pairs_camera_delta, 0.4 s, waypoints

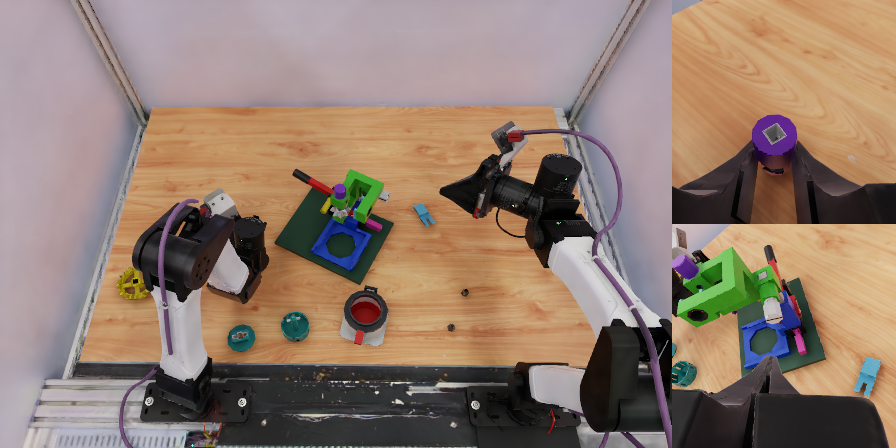R 205 -65 873, -79 -40 47, 61 -42 67, 0. L -274 -5 1075, -63 -56 54, 76 -57 30, 25. Camera 954, -2 -52 -86

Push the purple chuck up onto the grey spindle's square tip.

R: position x=-107 y=-47 z=-23 rotation rx=+4.3 ry=+7.4 rz=-18.4 | L: position x=+121 y=+2 z=-37 rotation rx=-1.1 ry=+10.4 rz=+24.3 grip=-14
